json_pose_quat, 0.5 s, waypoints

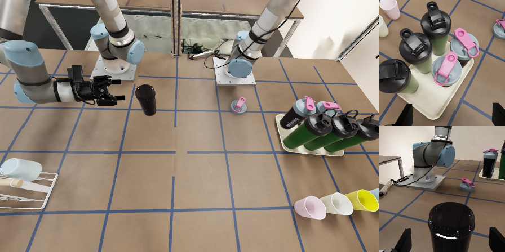R 346 -219 189, -33 91 -26, 94 34 0, 88. L 357 771 362, 23 -40 -89, -86 -50 0, 88. Camera 819 15 709, -50 7 -86, 2 100 6
{"right": {"position": [0.346, -0.219, 0.189], "rotation": [0.498, -0.455, -0.652, -0.347], "gripper": 0.088}, "left": {"position": [0.357, 0.771, 0.362], "rotation": [0.117, 0.842, -0.485, 0.205], "gripper": 0.088}}

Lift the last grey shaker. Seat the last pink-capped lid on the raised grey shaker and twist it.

{"right": {"position": [0.332, -0.158, 0.119], "rotation": [0.498, -0.455, -0.651, -0.347]}, "left": {"position": [0.358, 0.771, 0.362], "rotation": [0.116, 0.843, -0.485, 0.202]}}
